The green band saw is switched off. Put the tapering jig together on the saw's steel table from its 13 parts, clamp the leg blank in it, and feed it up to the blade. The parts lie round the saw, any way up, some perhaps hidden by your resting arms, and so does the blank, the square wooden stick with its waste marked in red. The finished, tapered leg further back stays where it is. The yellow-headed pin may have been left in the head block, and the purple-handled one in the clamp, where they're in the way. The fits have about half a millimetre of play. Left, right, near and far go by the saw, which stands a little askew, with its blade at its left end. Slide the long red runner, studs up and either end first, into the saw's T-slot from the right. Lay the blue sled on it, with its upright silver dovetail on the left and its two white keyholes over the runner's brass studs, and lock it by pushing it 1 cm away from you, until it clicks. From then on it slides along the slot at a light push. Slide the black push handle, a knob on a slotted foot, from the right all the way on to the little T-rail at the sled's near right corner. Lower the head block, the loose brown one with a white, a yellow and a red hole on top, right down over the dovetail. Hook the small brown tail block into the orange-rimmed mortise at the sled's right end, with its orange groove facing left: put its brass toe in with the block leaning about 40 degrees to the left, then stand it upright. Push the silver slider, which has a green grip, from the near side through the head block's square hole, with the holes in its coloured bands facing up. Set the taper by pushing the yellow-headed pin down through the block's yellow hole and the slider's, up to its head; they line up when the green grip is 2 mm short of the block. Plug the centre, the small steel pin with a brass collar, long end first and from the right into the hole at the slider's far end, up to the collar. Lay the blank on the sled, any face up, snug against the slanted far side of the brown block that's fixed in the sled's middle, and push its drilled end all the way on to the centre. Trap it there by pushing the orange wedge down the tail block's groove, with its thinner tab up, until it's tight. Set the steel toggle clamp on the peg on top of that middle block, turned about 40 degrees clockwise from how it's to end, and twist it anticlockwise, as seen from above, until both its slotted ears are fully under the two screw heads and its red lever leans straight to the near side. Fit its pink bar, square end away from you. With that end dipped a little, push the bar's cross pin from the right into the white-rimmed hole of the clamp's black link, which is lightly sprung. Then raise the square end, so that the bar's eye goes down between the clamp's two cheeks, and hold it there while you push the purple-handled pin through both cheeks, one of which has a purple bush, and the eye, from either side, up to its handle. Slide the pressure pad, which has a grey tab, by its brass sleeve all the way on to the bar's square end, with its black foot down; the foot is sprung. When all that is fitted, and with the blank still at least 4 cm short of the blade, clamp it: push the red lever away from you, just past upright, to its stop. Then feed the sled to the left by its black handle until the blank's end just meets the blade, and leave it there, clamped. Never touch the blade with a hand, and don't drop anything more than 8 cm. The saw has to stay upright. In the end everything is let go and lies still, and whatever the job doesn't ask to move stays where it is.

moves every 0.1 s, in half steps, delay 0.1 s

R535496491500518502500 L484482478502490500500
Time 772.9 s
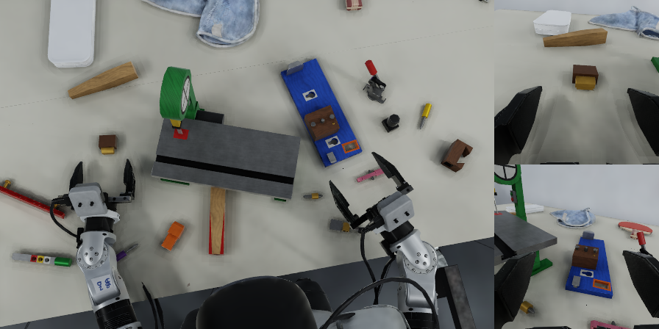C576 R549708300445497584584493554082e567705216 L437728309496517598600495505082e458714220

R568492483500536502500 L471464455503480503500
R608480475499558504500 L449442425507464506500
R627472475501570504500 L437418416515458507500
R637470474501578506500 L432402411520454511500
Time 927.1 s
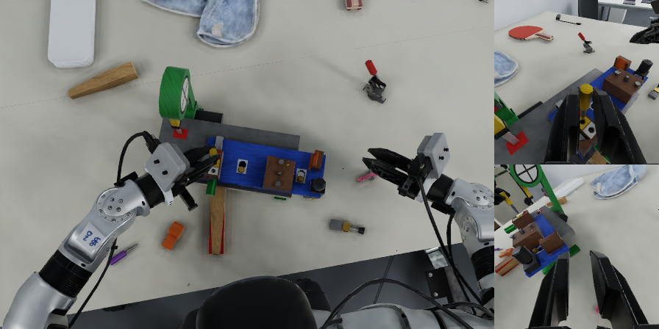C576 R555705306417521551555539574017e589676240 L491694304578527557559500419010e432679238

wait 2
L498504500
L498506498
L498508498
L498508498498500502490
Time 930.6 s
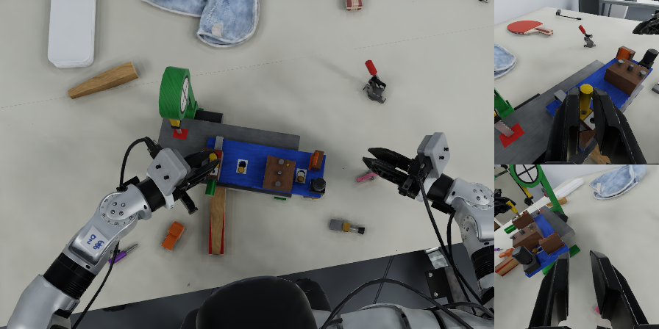C576 R555705306417521551555539574017e589677240 L491700304578528557559500419010e432682237

hold
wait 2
L500508500
L500512500
L500510500
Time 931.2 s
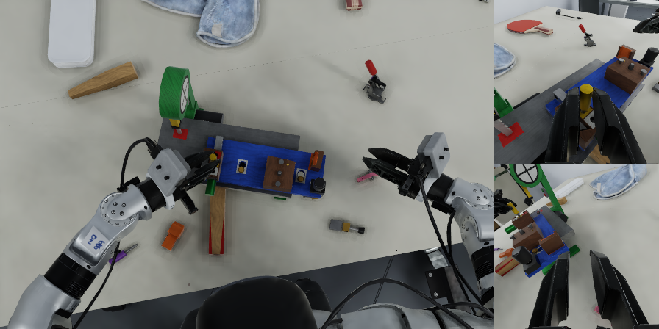C576 R555705306417521551555539574017e589677240 L491701304577528557559500419010e433682237

L500510500
L500514500
L500512500
L500506500
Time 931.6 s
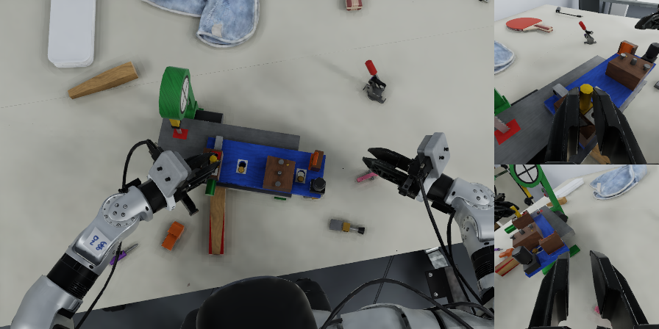C576 R555705306417521551555539574017e589677240 L491703304578527557559501419010e433683237

L500506500
L500504500
L500506500
L500504498
L500504498
L500504500
L500504500
L500504500
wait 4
R492508488508486492500 L500502498498500500519
R487518475518474486500 L500502498500500500519
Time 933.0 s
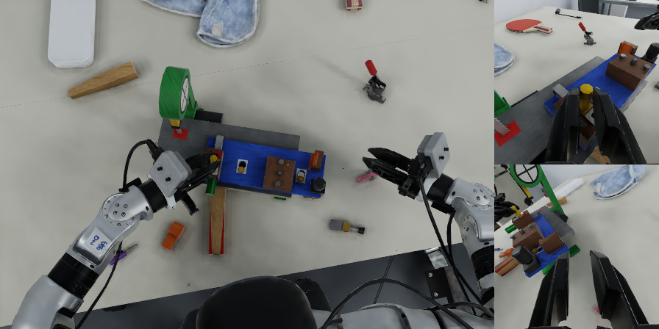C576 R554705306416521549554538575017e589677241 L491704304578529556559500419014e433683237

R480532469526458475500 L491494494502500498514
R475542466530448468500 L483476492507502497500
R473554465527442463500 L476476486507502497500
R474566461521440460500 L479472483505502495500
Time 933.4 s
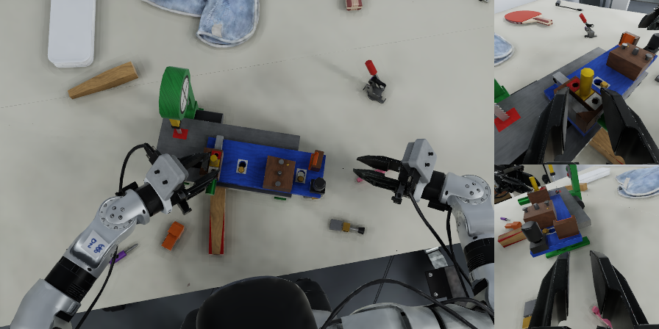C576 R549710302408528528533516593017e587682245 L488705302577531556559500419028e432682235

R475574464517442461507 L459470474508504494500
R477580464513444460507 L437466469510506492500
R480574469507458469500 L408474463512506492500
R483566474503470476500 L390482461513506495500
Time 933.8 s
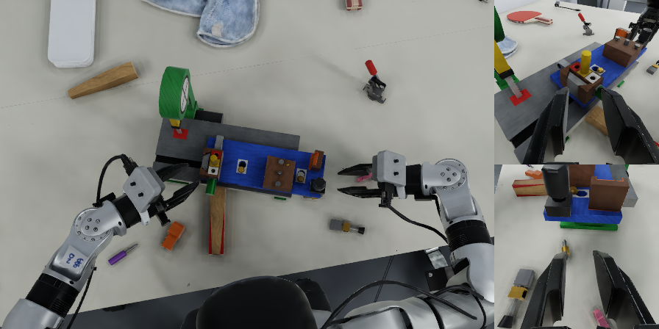C576 R543721297411546502503502600023e584686251 L477704296579529554557499418028e430678228

R489540483501484488500 L378496458511502498500
R495518493499492494500 L376502458508496500500
R499504496 L384504459504494501500
R498500500 L394498462504494501500
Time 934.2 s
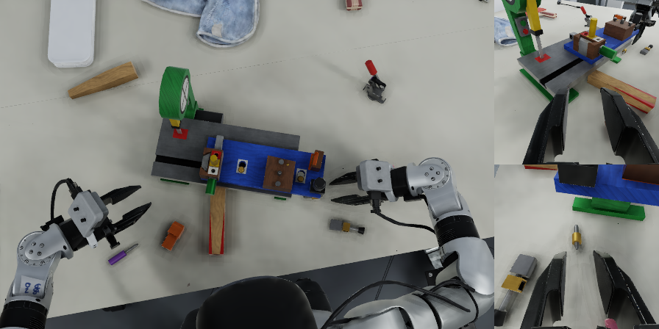C576 R542726295414551496496502600023e582688253 L457708287579528554557498418028e429676221

L433492479506496501500
Re503490507 L465488492506496501500
Re503490505 L490488500
L494490501
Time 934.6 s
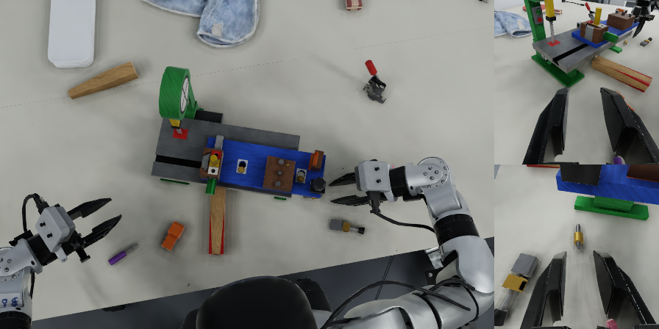C576 R542726295414551494495502600023e582688254 L449708284578528555558498419028e429676220

L494490501
L494490501
L496492501
L496496501
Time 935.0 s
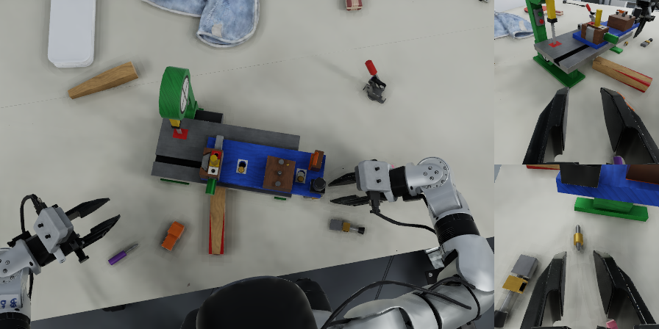C576 R542726295414551495496502600023e582688254 L448707284578527556559500419028e429675220

hold
hold
hold
hold
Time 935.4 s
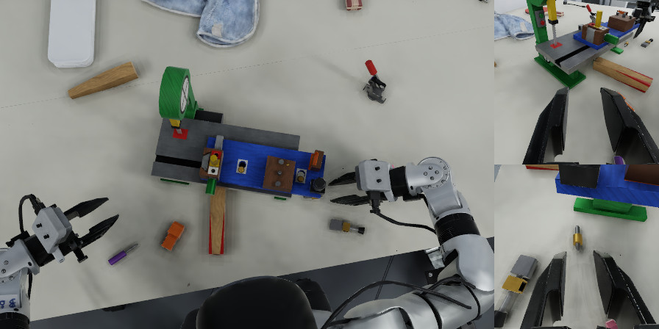C576 R542726295414551495496502600023e582688254 L448707284578527556559500419028e429675220

R490508498
R482514496
R477516495
R483514492
R485512495
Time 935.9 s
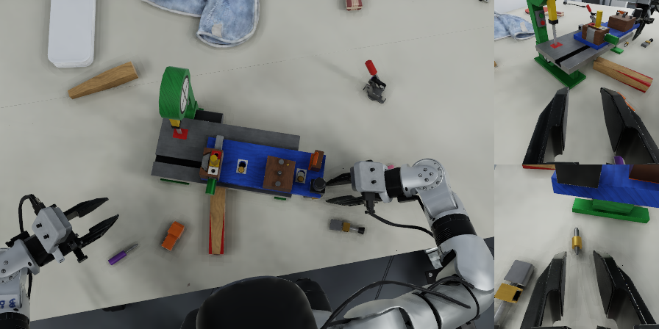C576 R539728295414550496497502600023e582688254 L448707284578527556559500419028e429675220

R485512495
R483512494
R483512494
R483512494
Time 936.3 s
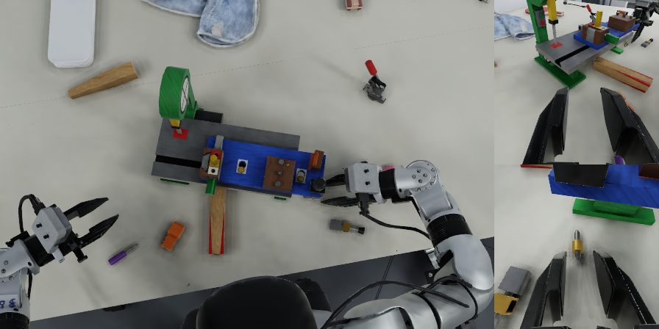C576 R537729295414551496497502600023e581689254 L448707284578527556559500419028e429675220

R485512495
R489508495500496498476
R493506496500496498476
R495504495500498500490
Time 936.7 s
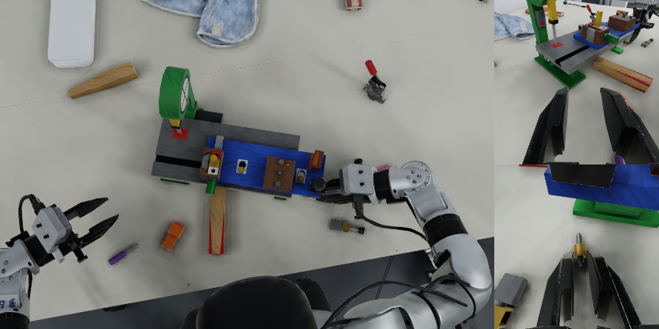C576 R536730295414551496496501600010e581690254 L448707284578527556559500419028e429675220

R495504495500498500490
R495504495498498500490
R497504495
R499504496
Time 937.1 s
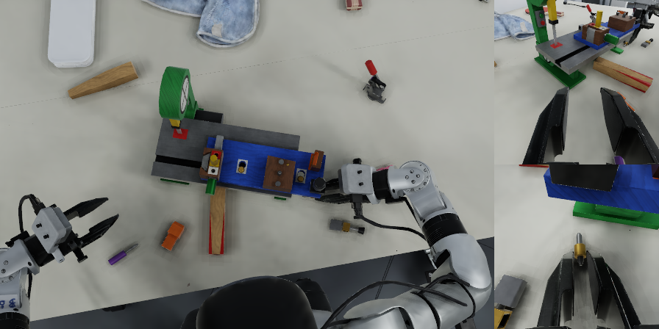C576 R535730295414551496496501600010e581690254 L448707284578527556559500419028e429675220

R499504496
hold
hold
hold
hold
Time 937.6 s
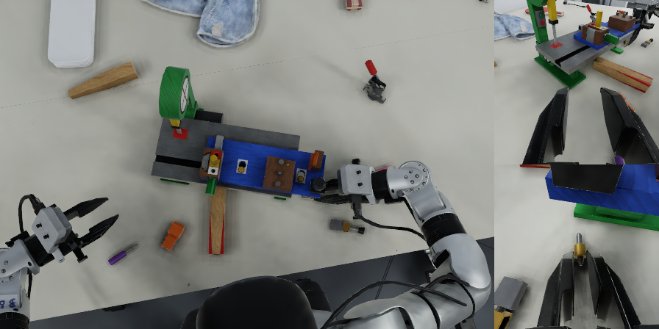C576 R535730295414550495495501600010e581690254 L448707284578527556559500419028e429675220

R500492498 L516498504507512514500
R500484498 L530496505517522526500
R502476500 L540500505525534543500
R501468506 L547502502528542549500
R519472533510510494490 L547502502530546556500
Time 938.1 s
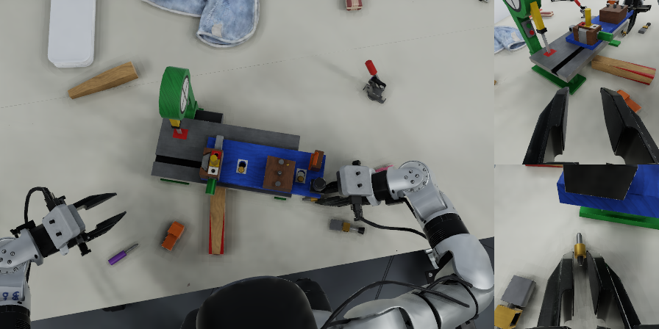C576 R535728294415553493494503600010e582688254 L454704286580536547542523412028e429675222

R541480556514516485490 L543502500530546558500
R564480586518526473490 L541504501530546556500
R580476606520532466490 L540502503532546557500
R579460614519538470490 L540500503532546557508
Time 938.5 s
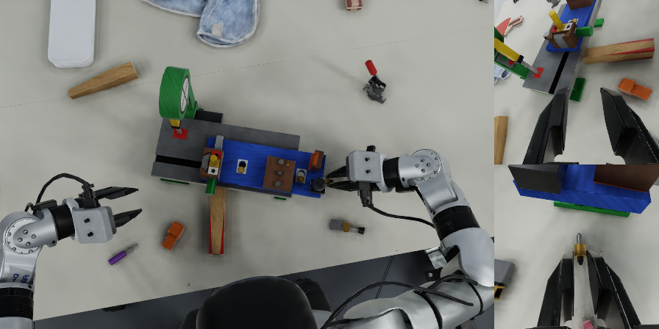C576 R544725305424564507506495600010e582684257 L461703287576555534504548413028e429673227

R570446616517542477490 L538500503532546557508
R544426613514544493490 L538500505532546557507
R523412608512546503490 L534500506532544557500
R486402589504540517490 L533500508532544557506
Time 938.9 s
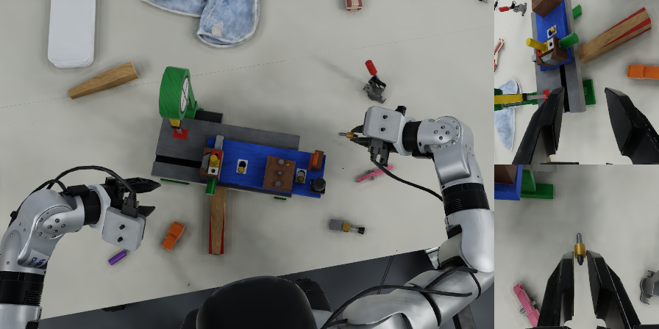C576 R552714324434568530529486595010e579679264 L468702288563572527462560429038e429672232

R456400574500532527490 L533500508534544557505
R420406547494520536490 L533502509534544557506
R400416526490508537490 L531504509532544559500
R384434496484496533490 L530504511532544559500
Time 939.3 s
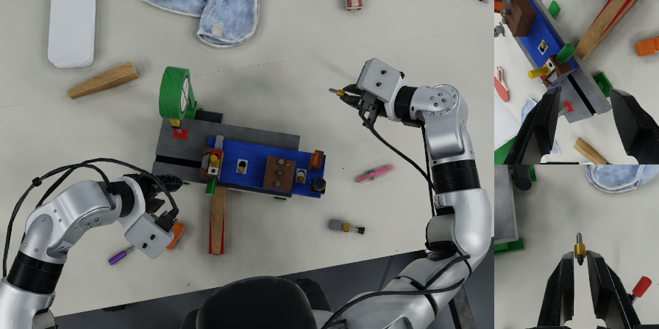C576 R540700334428559537543495590010e575676270 L475701289545585529426553458046e432671239

R376446478481488530490 L530504513534542559500
R375472455478480524490 L529508515534544557500
R376486443477476519490 L531508515534544557500
R388512434480474514490 L529512519533542555500
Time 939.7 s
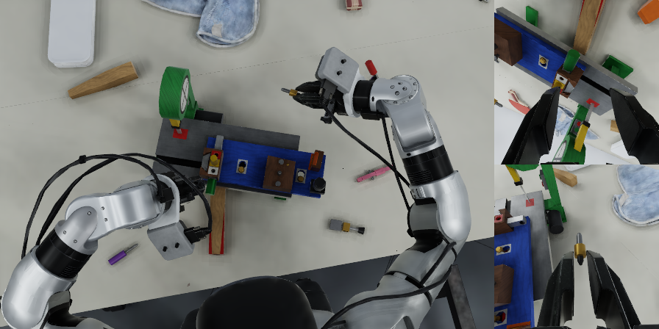C576 R519697328418552522534515593010e569678274 L482701291525590537405530491046e436670248

R398528428483472513490 L528516523533540555500e533476544
R422542435488478509490 L521520523527532543500e529474535
R441550445490486508490 L517526522519524533500
R463540465496492509490e489542487 L509522512508514518500
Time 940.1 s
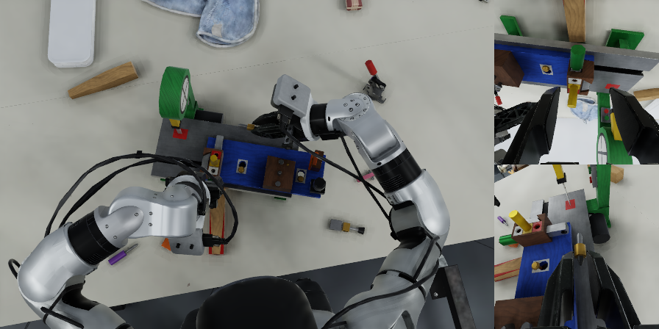C576 R505707316414551505522527594010e565684275 L486704295510587548401504514046e441668255

R474524480502494511490e491536488 L504508509506506510500
R488502497507498506490 L501500506505502503500
R495492505507500504490 L503498505e502486500
R495492503 L503498505e502484500
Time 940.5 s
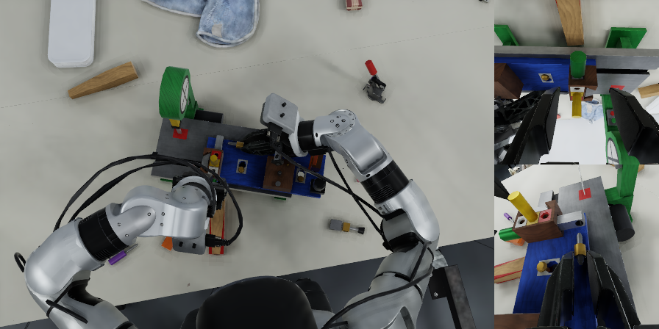C576 R502711313412548502518529594010e564689273 L487705295509587549401500517046e442668256

R495492503 L502498502
R495492503
R495492503
R497492503
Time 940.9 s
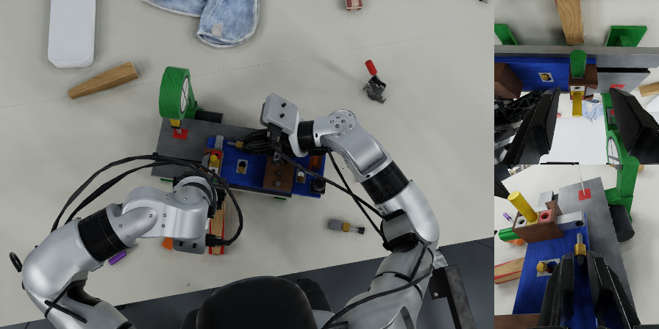C576 R502711313412548503518529594010e564689273 L487705295508586550401500517046e442666256

R497492503
R498494502
R498494502
R498496502
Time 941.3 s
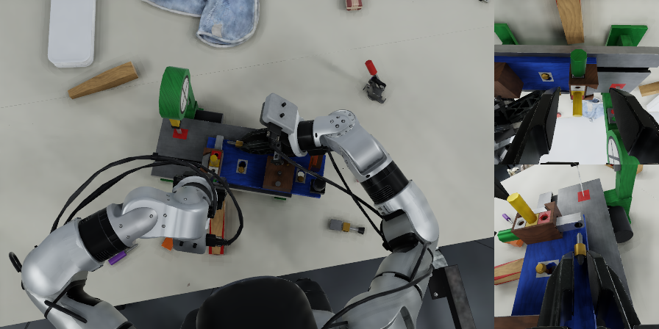C576 R501711313412547503518528594010e564689273 L487705295508586550402500517046e442666256

hold
hold
hold
hold
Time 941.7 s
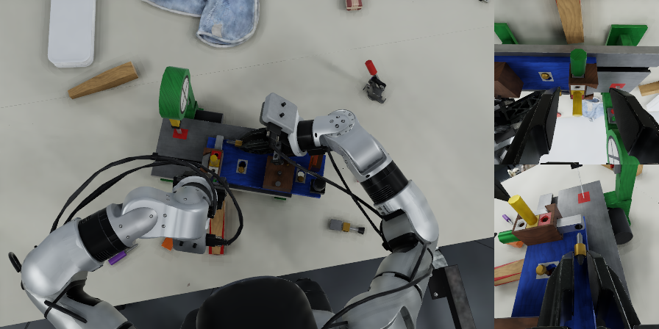C576 R501711314412547503518528594010e564689273 L487705295508586550402500517046e442666256

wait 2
L502510509
L505518515
L504522517500498500500
L501520513
L502516509
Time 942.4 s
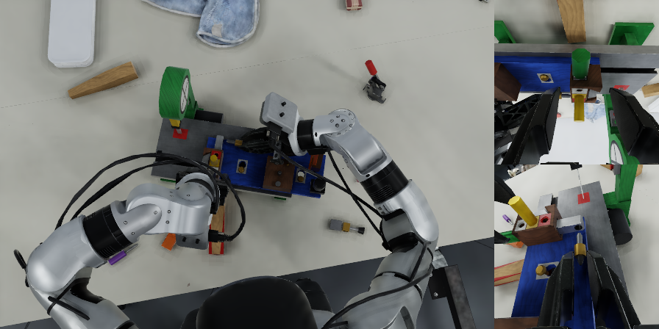C576 R501710314412547503518528594010e564689273 L488707298508586550401500517046e443668257

L502516509
L503514507
L501514506
L503514507e502498502
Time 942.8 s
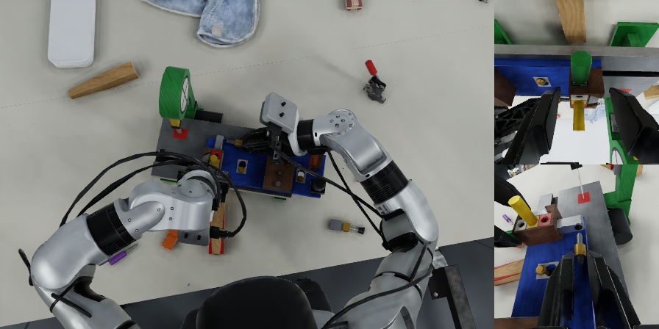C576 R501711314412547503518528594010e564689273 L488709299508586551401500516046e444669258

L503514505e502498502
L502508502500500500460
L502504500500500498460
L502502500498500498468
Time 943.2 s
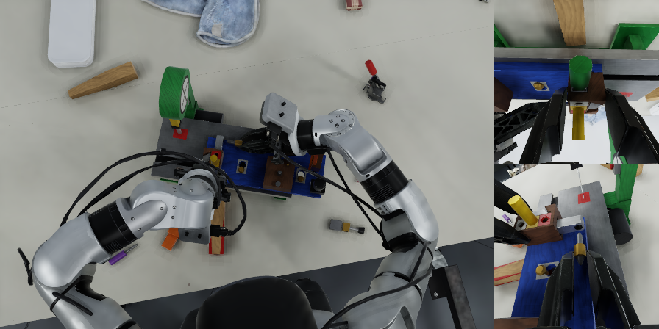C576 R501711314412547503518528594010e564689273 L488711300508586550401499517031e444668258

L502502500498500498469
L502502500498500500469
hold
hold
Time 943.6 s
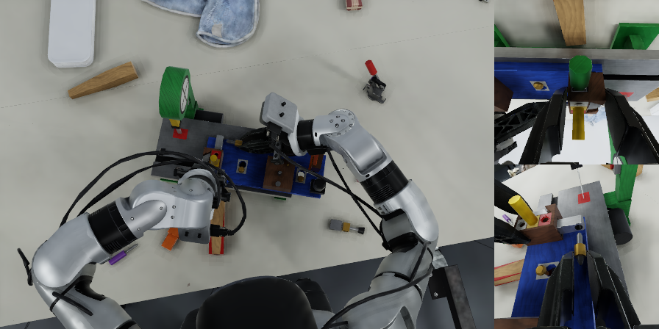C576 R501711314412547503518528594010e564689273 L488711300508586550401499517031e444668258

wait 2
R496498499
R494496501502498500490
R494498501
hold
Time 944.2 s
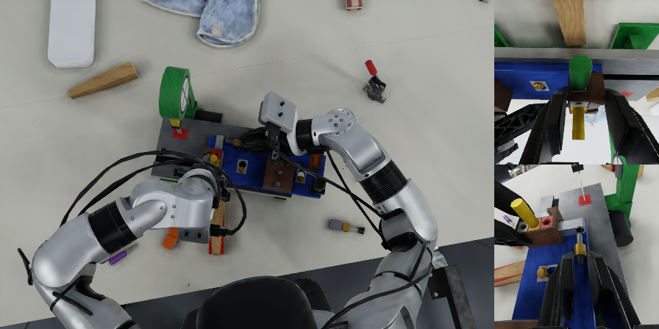C576 R500710314411546503517527595010e563689273 L488711300508586550401499517031e444668258

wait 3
R496500501
R491500502
R489500502
R489502502
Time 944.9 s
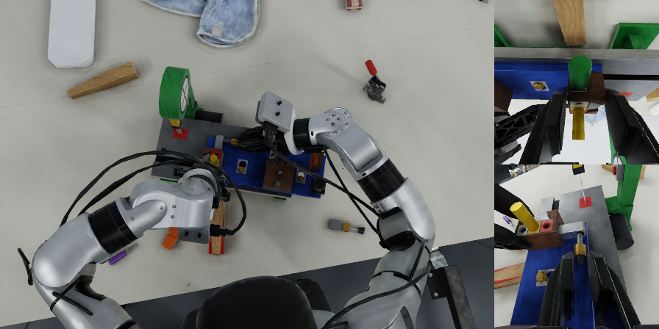C576 R499710314411546503517526595010e563689274 L488711300508586550401499517031e444668258

R494502501
hold
hold
hold
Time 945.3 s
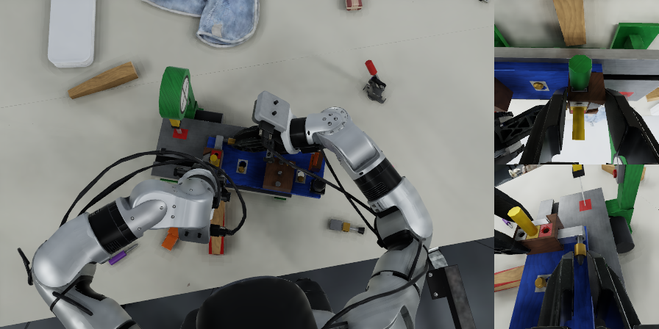C576 R498710314411546503517526595010e562689274 L488711300508586550401499517031e444668258

R494502501
R487502501
R489504502
R489504502
R487504501
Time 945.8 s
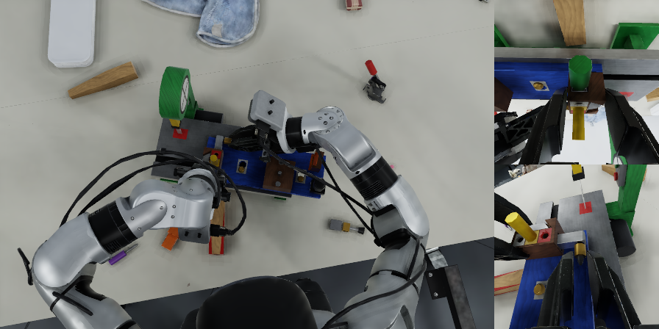C576 R496710314411546503517527595010e560689275 L488711300508586550401499517031e444668258

R490504500
R492504500
R492504500
R494504501
